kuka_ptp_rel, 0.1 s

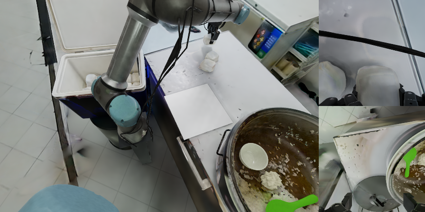R joints 46 -126 109 -96 -71 -41, 378 -370 684, 48 -2 -88, 1 100 -2, 88. L joints 118 -50 72 -112 -90 35, 591 762 335, 0 0 -100, 13 99 0, 60. Camera 62 2 1009, 12 47 -88, 97 -24 0

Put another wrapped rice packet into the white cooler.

L: PTP_REL {A1 1.48, A2 -2.46, A3 2.47, A4 -0.03, A5 -0.01, A6 -2.08}
L: GRIP(20.2)
